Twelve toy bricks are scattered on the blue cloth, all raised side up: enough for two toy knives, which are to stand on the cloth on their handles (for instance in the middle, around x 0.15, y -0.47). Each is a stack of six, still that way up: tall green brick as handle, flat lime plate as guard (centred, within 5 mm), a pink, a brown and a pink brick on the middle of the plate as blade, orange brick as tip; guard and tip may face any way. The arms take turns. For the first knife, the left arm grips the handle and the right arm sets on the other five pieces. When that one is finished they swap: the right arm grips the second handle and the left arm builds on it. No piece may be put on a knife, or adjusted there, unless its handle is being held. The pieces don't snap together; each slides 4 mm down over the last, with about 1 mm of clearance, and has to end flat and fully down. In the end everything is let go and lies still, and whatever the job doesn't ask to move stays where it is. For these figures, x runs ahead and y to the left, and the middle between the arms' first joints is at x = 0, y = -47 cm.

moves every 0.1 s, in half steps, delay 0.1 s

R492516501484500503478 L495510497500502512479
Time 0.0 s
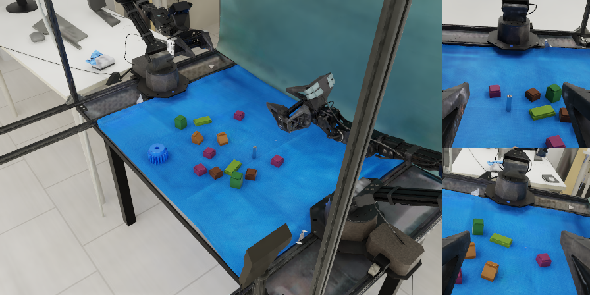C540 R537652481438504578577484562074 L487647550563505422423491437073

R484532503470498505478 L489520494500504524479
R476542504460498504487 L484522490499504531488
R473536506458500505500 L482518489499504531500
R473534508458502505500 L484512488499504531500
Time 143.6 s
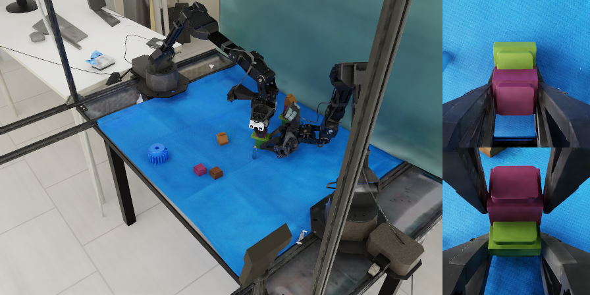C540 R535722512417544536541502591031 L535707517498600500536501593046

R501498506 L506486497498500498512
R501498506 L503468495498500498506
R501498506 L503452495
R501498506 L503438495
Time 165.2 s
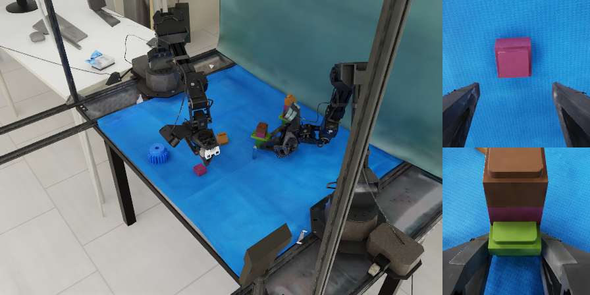C540 R535722512417543536541502591031 L484708483500600500443500582057

R501498506 L491508493
R501498506 L491506493
R501498506 L489502494
R501498506 L491500493
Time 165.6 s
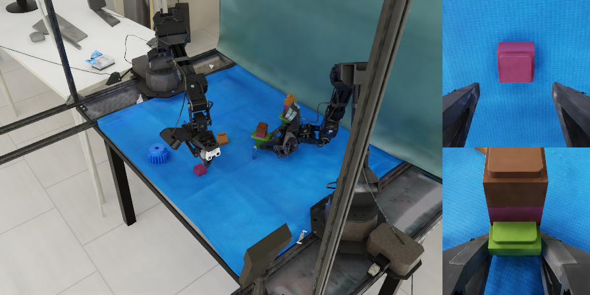C540 R535722512417543536541502591031 L484709482500600499440501580057

R501498506 L491498493
R501498506 L491496493
R501498506 L491496493
R501498506 L493496493
R501498506 L497496496
R501498506 L500496498
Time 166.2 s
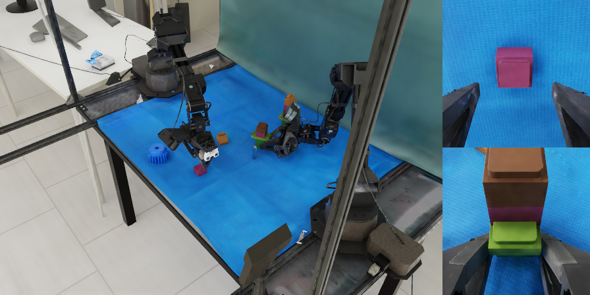C540 R535722512417543536541502591031 L483709482500600499440501580057

R501498506 L502496498
R501498506 L502496498
R501498506
R501498506
R501498506 L502510500
R501498506 L502520500
R501498506 L502520500
R501498506 L501526504
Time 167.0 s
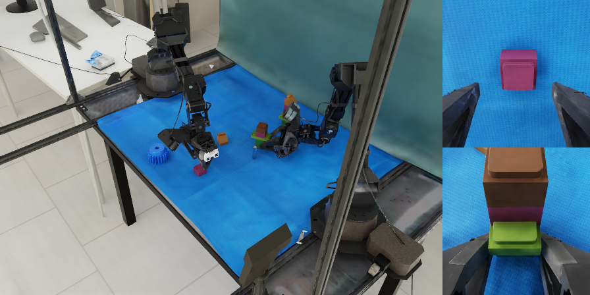C540 R535722512417543536541502591031 L483710481501600498440502580057

R501498506 L501528506
R503498504 L501528506
R501498506 L501528506
R501498506 L501528506
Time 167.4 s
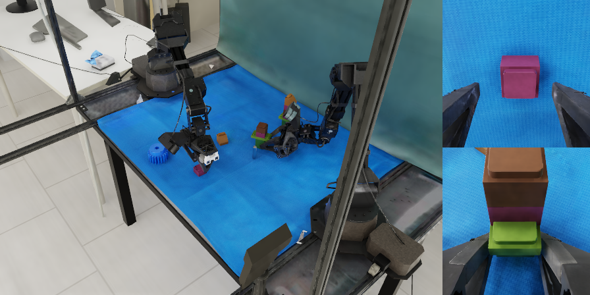C540 R535722512417543536541502591031 L483713481501600498440503580057

R501498506 L499524508
R501498506 L499522508
R501498506 L499522508
R503498504 L501520506
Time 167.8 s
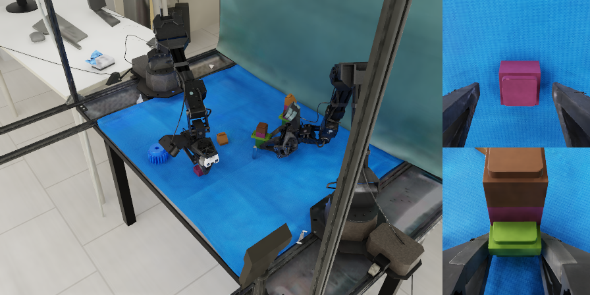C540 R535722512417543536541502591031 L483716481501600498440503580057

R501498506 L501514506
R501498506 L501512506
R501498506 L501508506
R501498506 L501510506
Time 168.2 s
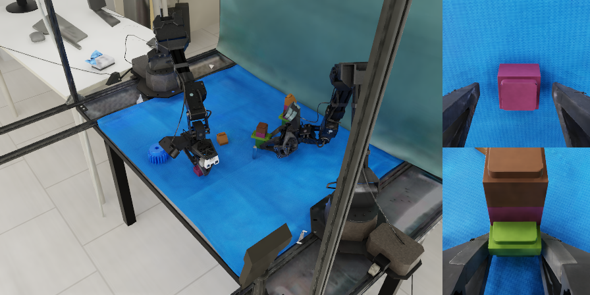C540 R535722512417543536541502591031 L483716481501600498440502580057

R501498506 L501508504
R501498506 L500504502
R501498506
R501498506
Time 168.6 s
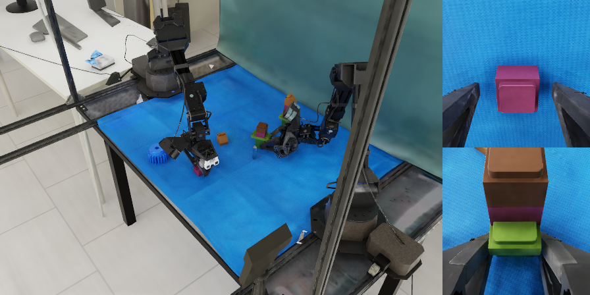C540 R535722512417543536541502591031 L483717481501600499440502580057

R501498506
R503498504 L500502502500500500460
R501498506 L500500502500498500460
R501498506 L502500502500498500472
R501498506 L502498500500500500486
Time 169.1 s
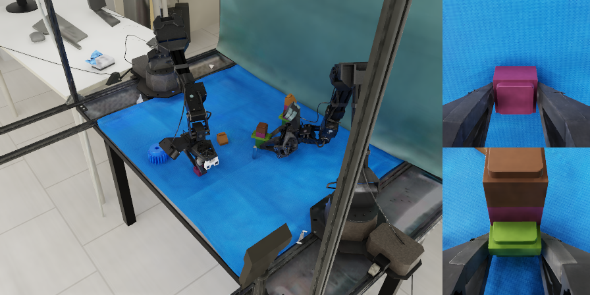C540 R535722512417543536541502591031 L483718481501600499440501580031

R501498506 L500498500500500500486
R501498506 L502498500500500500486
R501498506
R501498506
R501498506
R501498506
R503498504
R501498506
R501498506
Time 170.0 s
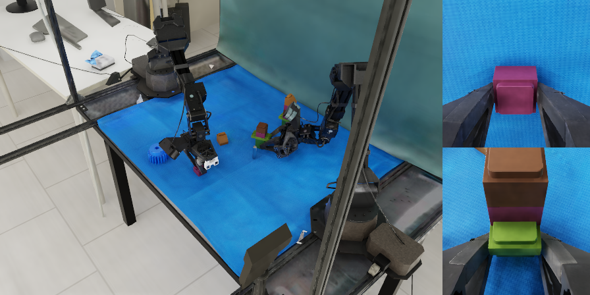C540 R535722512417543536541502591031 L483718482500600499440501580031

R501498506
R503498504
R501498506 L502478500
R501498506 L502458500498504500490
R501498506 L523432519498514500490
R501498506 L542408532496524499490
R501498506 L556412544496524499490
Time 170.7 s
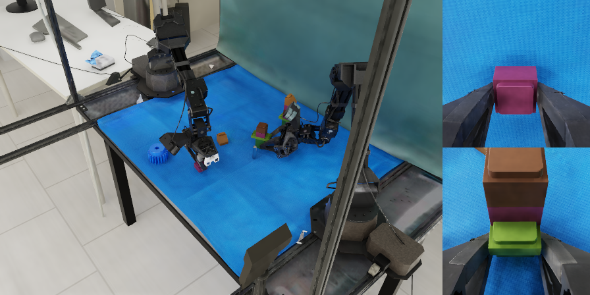C540 R535722512417543536541502591031 L486710484500600500447500585031

R501498506 L557434554498520498490
R501498506 L544456548500518500490
R503498504 L542462548500520500490
R501498506 L545462552500522500490
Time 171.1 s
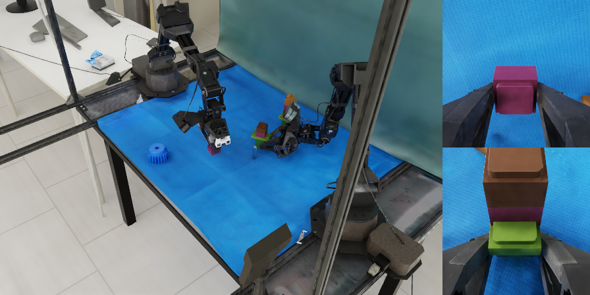C540 R535722512417543536541502591031 L495702492501600499457501590031

R501498506 L538468545498516500490
R503498504 L542470546498516500490
R501498506 L544468550500522500490
R501498506 L530474538500518500490
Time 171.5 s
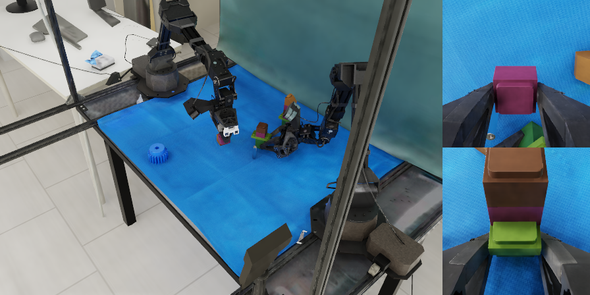C540 R535722512417543536541502591031 L503698499500600499468501595031

R503498504 L535474543500518500490
R501498506 L538472547500524500490
R501498506 L547468553500526500490
R503498504 L547468555500526500490
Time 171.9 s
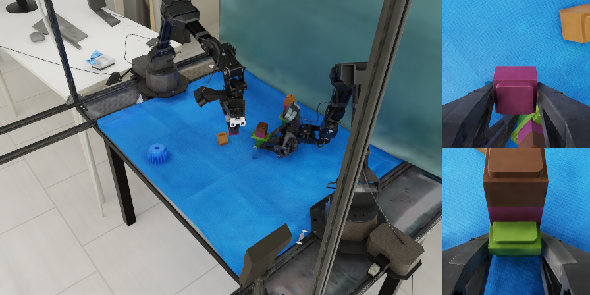C540 R535722512417543536541502591031 L512693508500600498484502599031

R503498504 L545472552500526500490
R501498506 L542472546500528500490
R501498506 L541474538500528500490
R503498504 L543470530498528500490
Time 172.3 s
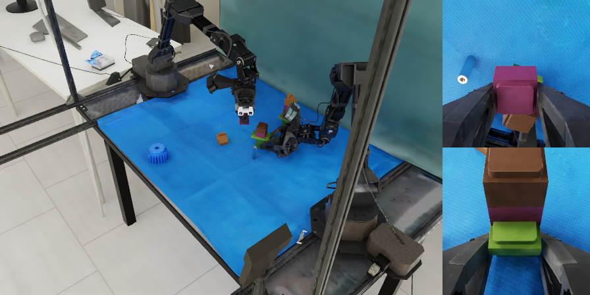C540 R535722512417543536541502591031 L521690517500600499502501600031

R503498504 L542472509498528498490
R501498506 L539482494500526500490
R501500506 L531498479500528500490
R503498504 L522510476502528502490
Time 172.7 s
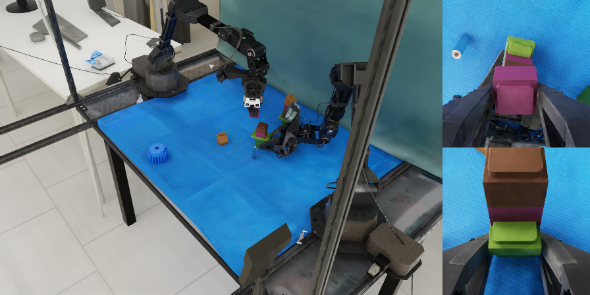C540 R535722512417543536541502591031 L529686517501600497519502598031

R503498504 L513510482500518502490
R501498506 L511514492500516502490
R501498506 L511518494500520502490
R501498506 L512516498502518502490
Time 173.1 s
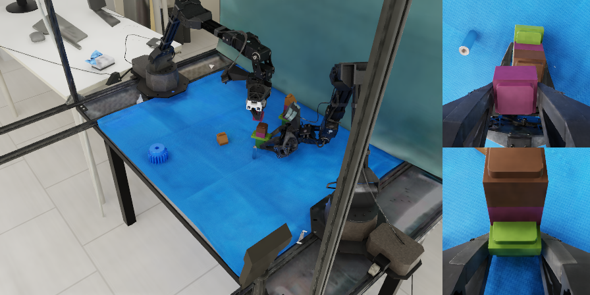C540 R535722512417543536541502591031 L531688515500600497531502595031

R501498506 L510516500502510500490
R503498504 L507516503
R501498506 L505516505
R501498506 L503520506
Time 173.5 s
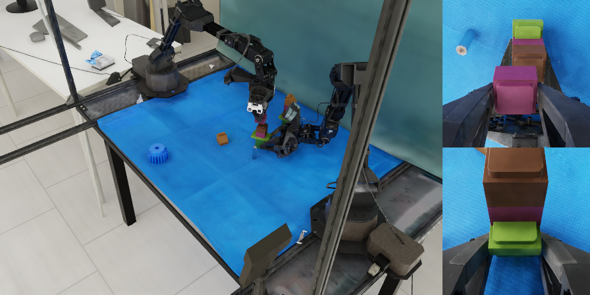C540 R535722512417543536541502591031 L533689515501600497534503594031

R503498504 L503522508
R503498504 L499520508
R501498506 L497514509
R501498506 L495514507
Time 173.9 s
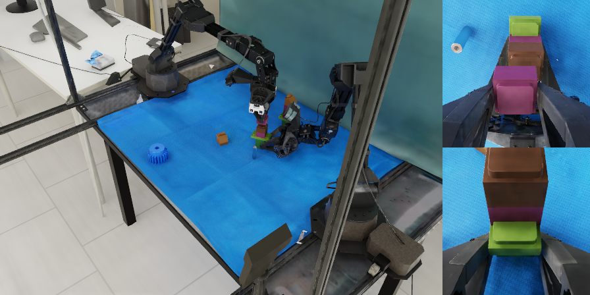C540 R535722512417543536541502591031 L534691516501600497534503594031

R503498504 L495512505
R503498504 L495512505
R501498506 L495510505
R501498506 L497508505
R501498506 L498504502
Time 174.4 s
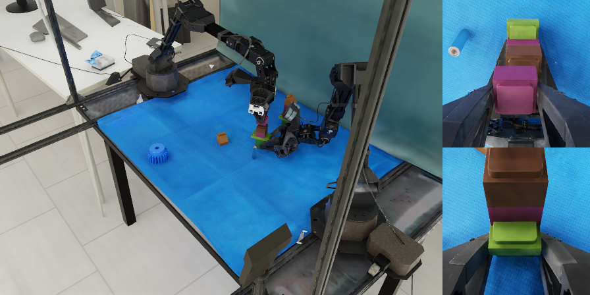C540 R535722512417543536541502591031 L534691516501600497535502594031

R501498506 L498504500
R503498504
R503498504
R501498506
R501498506
R503498504 L500502502500502500490
R501498506 L503504506
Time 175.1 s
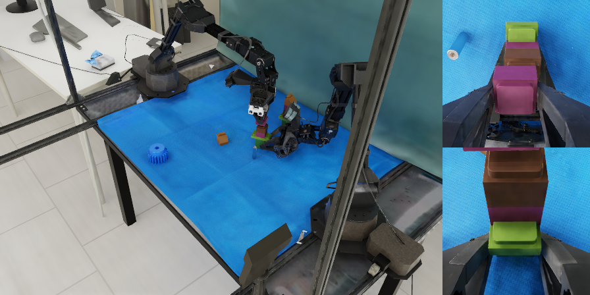C540 R535722512417543536541502591031 L534692516500600498535502594031

R503498504 L505504507
R503498504 L507504507498502500490
R501498506 L505504505
R501498506 L505506503
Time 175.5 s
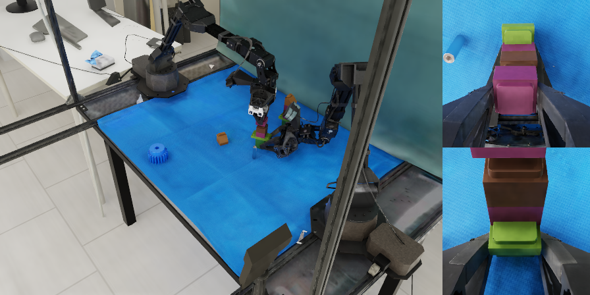C540 R535722512417543536541502591031 L535693518500600498537502593031

R503498504 L502504502
R503498504 L500504500
R503498504 L500506500
R501498506 L500506500
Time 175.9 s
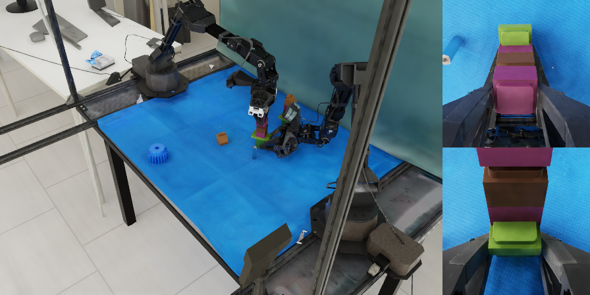C540 R535722512417543536541502591031 L535694518500600498537502593031

R501498506 L500506500
R503498504 L500506500
R503498504 L502504500
R501498506
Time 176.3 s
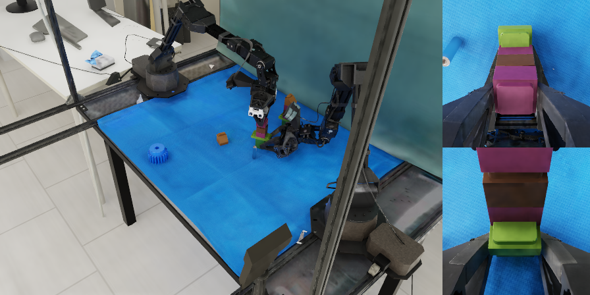C540 R535722512417543536541502591031 L535695518500600498537502593031

R501498506
R503498504
R503500504
R503498504
R503498504
R503500506
R503500506
R503498504 L502502500
R503500504 L502504500500498502490
R503498506 L502508500
R503500504 L502510500502498502490
L500510500
R503498504 L500508502
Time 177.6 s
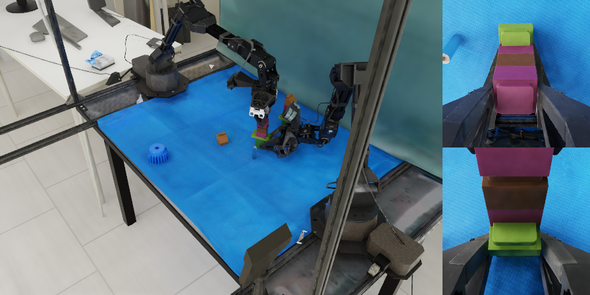C540 R535722512417543536541502591031 L535695517500600497536503593031

R503500504 L498510502
R503500504 L498510502
R503500506 L498510500
R503500504 L498510502
R503498504 L498510500
R503500504 L498510502
R503498504 L500512502
R503500504 L500514500
R503498504 L500514500
R503500504 L498514500
R503500504 L498514500
R503498504 L496512501
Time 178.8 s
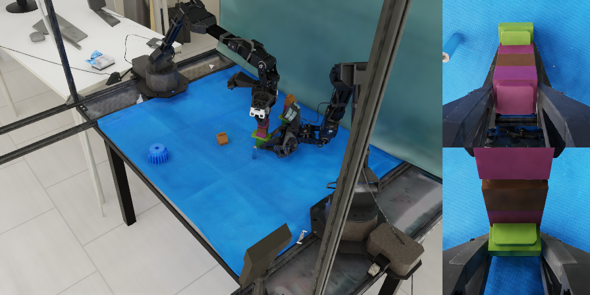C540 R535722512417543536541502591031 L535696517500600498536502593031

R503500504 L496508501
R503500504 L498504502
R503500504 L498504502
R503500504 L498506502
R503500504 L498504500502498502518
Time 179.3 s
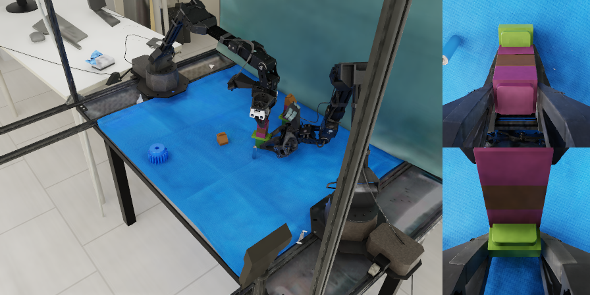C540 R535722512417543536541502591031 L535696517499600498536502593031

L498502500500498502518
L500496498500498500523
L502486498498500498512
L502468498498500498506
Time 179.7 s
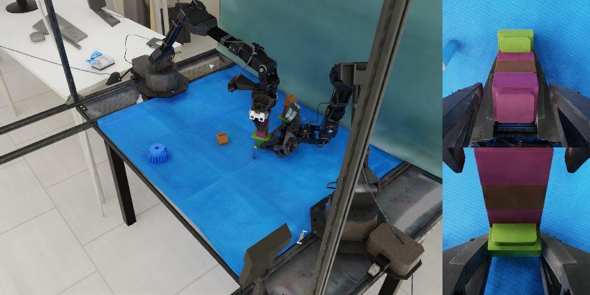C540 R535722512417543536541502591031 L535698518498600499536502593057

L504450497
L503434495
L503424495
R503498504 L476434500495494495500
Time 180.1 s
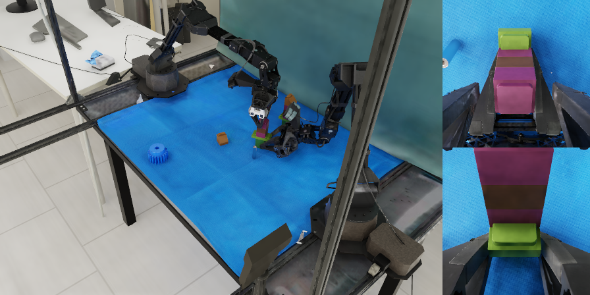C540 R535722512417543536541502591031 L535694518496600500536501593057

L452446504495486495500
R503498504 L434468503495480495500
L427492498497478494500
L429508497497476494500
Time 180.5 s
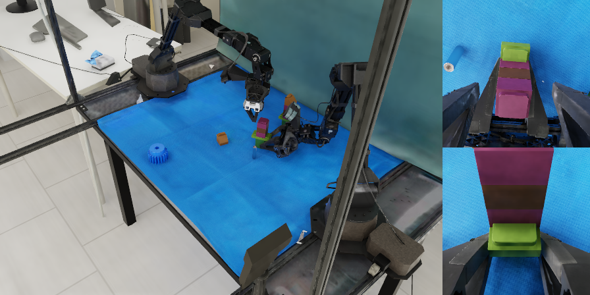C540 R535722512417543536541502591031 L526691520497600500523501597057

L433512501495474495500
L441512501495474495500
L445510501495474495500
L447510498495476497500
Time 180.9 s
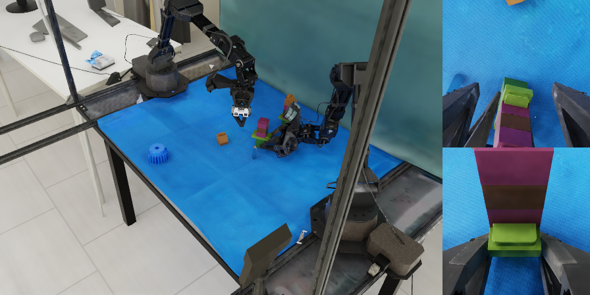C540 R536722512417543536541502591031 L516696520498600500507500600057

L449510498495476497500
L455510499497476496500
L459510496497474496500
L463508496495474497500
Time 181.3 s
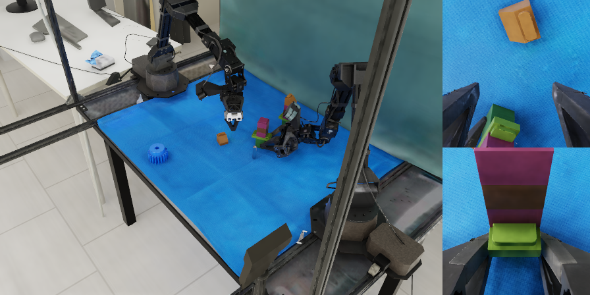C540 R536722512417543536541502591031 L508701521498600500487500599057

L469508497495476497500
L479498493495486497500
L483500495497486496500
L485500494497484496500
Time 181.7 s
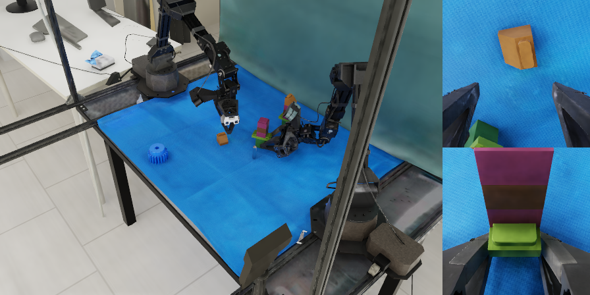C540 R536722512417543536541502591031 L504705521499600500474500597057

L487500492495484497500
L491500491495484497500
L493500493495482497500
L493500495497484496500
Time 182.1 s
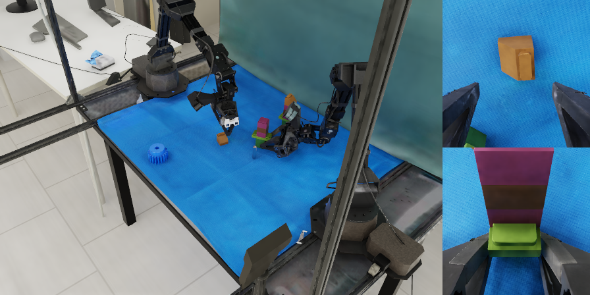C540 R536722512417543536541502591031 L503707521499600500462500593057

L495502493498492498500
L494502491498496498500
L495500493
L495500495
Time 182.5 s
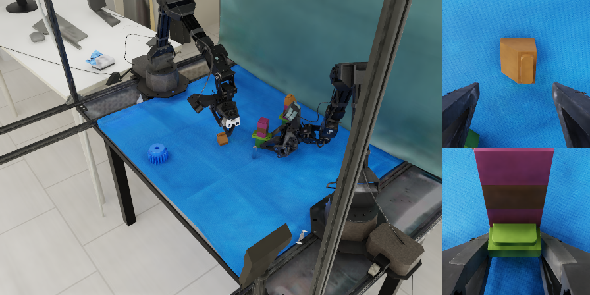C540 R536722512417543536541502591031 L503708521500600499458501591058

L493500493
L493500495
L493498495
L493498495
L495498495
L497496496
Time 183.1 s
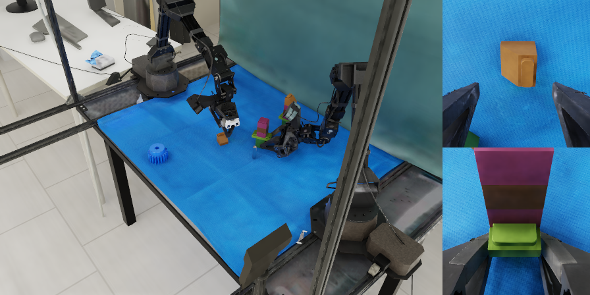C540 R536722512417543536541502591031 L502708520500600499458501591058

hold
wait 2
L500510500
L496522501
L496530503
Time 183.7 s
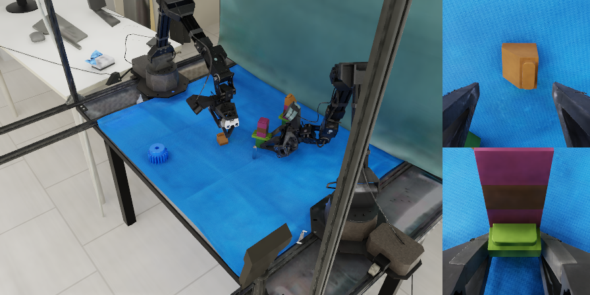C540 R536722512417543536541502591031 L502708520501600498458502591058

L496536503
L496528503
L496526503
L496524503502502502500
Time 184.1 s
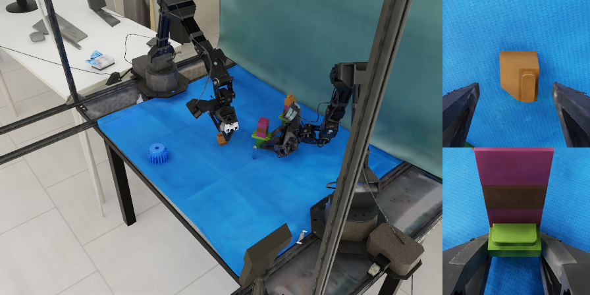C540 R536722512417543536541502591031 L502713520501600498458502591058

L496522503
L496522503
L498522500
L496520503
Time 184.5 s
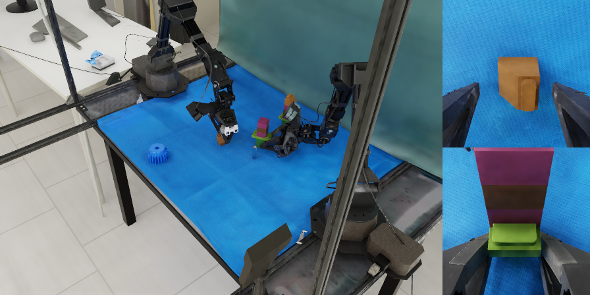C540 R536722512417543536541502591031 L502716520501600498458502591058

L496518503
L496518503
L496514501
L496510501
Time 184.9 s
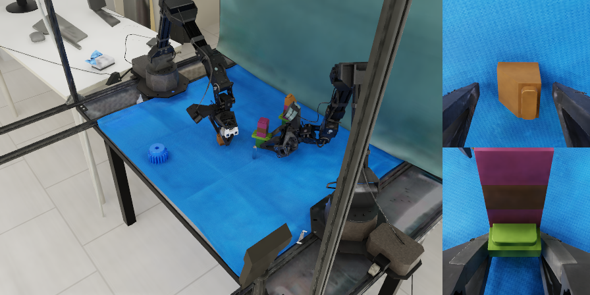C540 R536722512417543536541502591031 L502717520501600498458502591058

L496508503
L496508503
L496508503
L498506502
L500504502
